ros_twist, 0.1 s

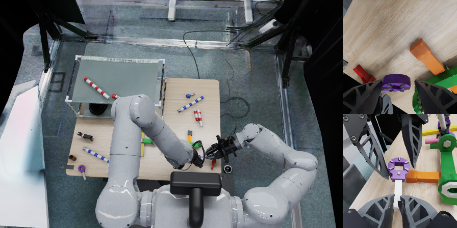R 277 -111 53, -33 82 -47, 94 24 -25, 10. L 270 -55 67, 18 -35 -92, 71 69 -13, 42. Camera -23 53 1304, 38 2 -92, 5 -100 0

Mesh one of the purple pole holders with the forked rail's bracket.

right_twist: {linear: {x: 0.000, y: 0.000, z: 0.000}, angular: {x: 0.00, y: 0.00, z: 0.00}}
right_gripper: {position: 0.000}
left_twist: {linear: {x: 0.001, y: 0.003, z: 0.000}, angular: {x: 0.00, y: 0.00, z: 0.00}}
left_gripper: {position: 0.021}
